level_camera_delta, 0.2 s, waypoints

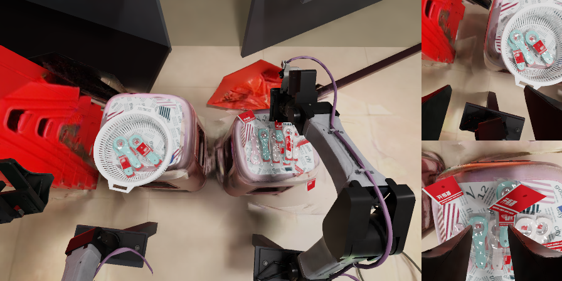R 224 689 287, -1 85 53, 100 0 2, 41. L -348 413 38, -11 66 75, 99 0 15, 87. Camera 806, 0 96 27, 100 0 0

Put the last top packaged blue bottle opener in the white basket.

R525529506498504500501 L500500500499500500500
